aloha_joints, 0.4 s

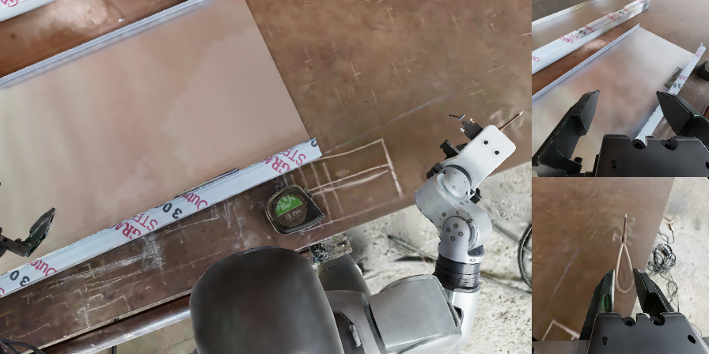R joints 2 -14 -38 -32 75 53 -70, 158 -371 53, 28 -66 -70, -91 -40 1, 25. L joints -12 70 26 4 -31 37 -70, 289 281 162, 58 -57 -58, -69 -72 1, 81. Camera 99 -7 956, 14 -5 -99, -32 -95 0
[-0.218, 1.229, 0.449, 0.070, -0.535, 0.652, -1.229, 0.99, 0.030, -0.241, -0.665, -0.557, 1.303, 0.922, -1.225, 0.31]

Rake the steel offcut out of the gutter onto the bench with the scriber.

[-0.218, 1.229, 0.449, 0.070, -0.535, 0.652, -1.229, 1.00, 0.071, -0.340, -0.770, -0.625, 1.548, 1.037, -1.279, 0.00]
